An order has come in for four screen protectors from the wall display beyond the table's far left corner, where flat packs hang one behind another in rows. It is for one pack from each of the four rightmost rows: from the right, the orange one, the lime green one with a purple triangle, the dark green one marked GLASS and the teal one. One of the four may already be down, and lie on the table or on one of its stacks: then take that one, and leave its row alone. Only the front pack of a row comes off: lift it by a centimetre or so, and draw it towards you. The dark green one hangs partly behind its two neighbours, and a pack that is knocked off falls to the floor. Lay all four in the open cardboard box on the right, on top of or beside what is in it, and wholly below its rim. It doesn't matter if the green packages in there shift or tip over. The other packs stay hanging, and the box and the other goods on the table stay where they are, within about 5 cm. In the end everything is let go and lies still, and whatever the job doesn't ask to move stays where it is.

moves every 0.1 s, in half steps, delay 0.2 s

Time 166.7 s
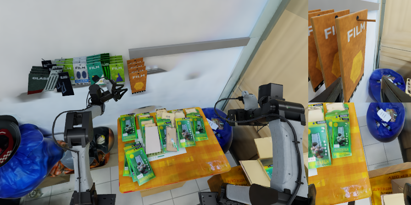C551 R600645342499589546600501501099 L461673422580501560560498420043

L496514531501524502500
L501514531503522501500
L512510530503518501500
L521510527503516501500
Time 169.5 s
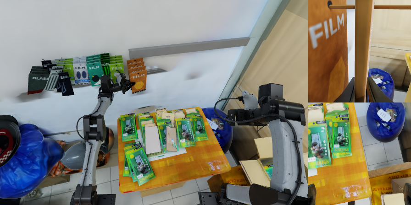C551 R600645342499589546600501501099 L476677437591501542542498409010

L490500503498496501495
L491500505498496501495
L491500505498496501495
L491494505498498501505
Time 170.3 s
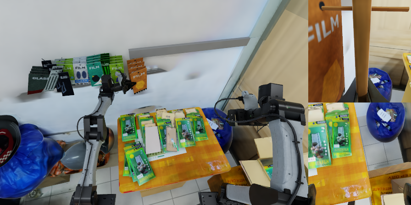C551 R600645342499589546600501501099 L477677437591502542542497409008

L497476481
R485508501508496507495 L500476466
R469514501518492513495 L508478451502506499500
R454516499526488520490 L518480432504514498500
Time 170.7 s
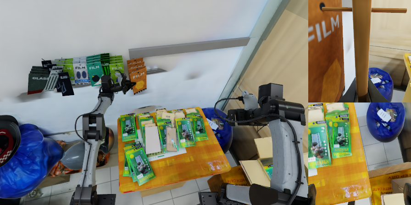C551 R601646342499588547600501501096 L476676436588502547547497412008

R444508493531486524490 L530484416504524500500
R438508495530484527490 L536478410504526500500
R436512495527482529490 L540474406507528501500
R435514496527478529490 L544464399512532501500
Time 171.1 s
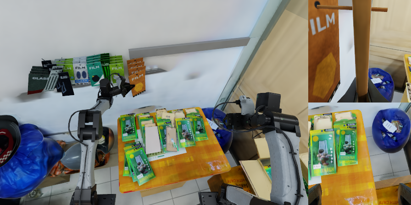C551 R595649343491580560600507506083 L475678429587503550550493413008

R433514497527476529490 L551466384514542501500
R432512496526474527490 L560472375513552502500
R431510494524474528490 L569466370514556501500
R431510494523472526490 L561436393520540499500
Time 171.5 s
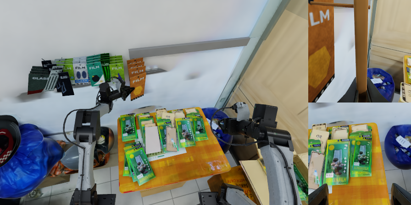C551 R588653344477568570597516517067 L477681419588504547548490413008

R433510493523472526490 L557414404524532498500
R434510490523470526490 L554412410521528498500
R434510490522468524491 L553422413521526498500
R434510490521466523495 L551432414517526498500
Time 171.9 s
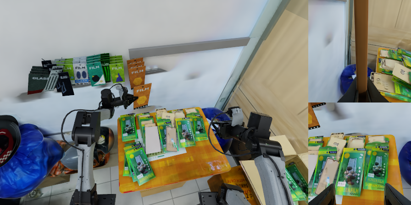C551 R580656344463555575593521530051 L483680406593503537537491407008

R434510487521466523500 L552438415514526497500
R436512487520466521500 L553436417516526496500
R435510485518464520500 L553434417516526496500
R437512484517462518500 L552434415514528497500
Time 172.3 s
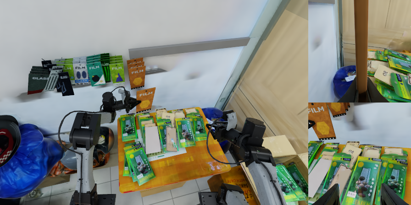C551 R572659345448540576586523546047 L488678395595502531531493405008

R440512485517462518500 L552436415513528495500
R440514485514460518500 L551436416513528495500
R439514483513460516500 L552440415512526496500
R441518484510460515500 L550442415512526496500
